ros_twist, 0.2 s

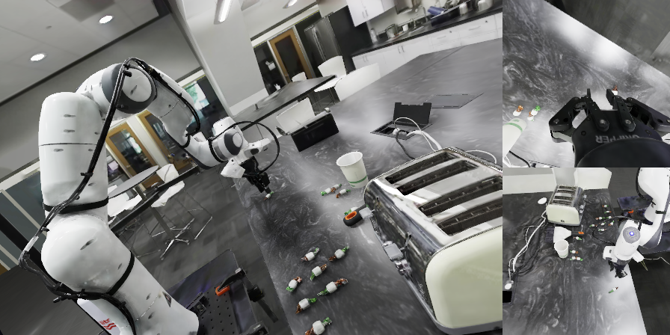R 438 408 79, 2 1 -100, -34 94 1, 42. Camera 309 -533 512, 13 94 -31, 84 -27 -47

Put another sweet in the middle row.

twist: {linear: {x: 0.011, y: 0.099, z: -0.018}, angular: {x: 0.02, y: -0.01, z: 0.04}}
gripper: {position: 0.042}
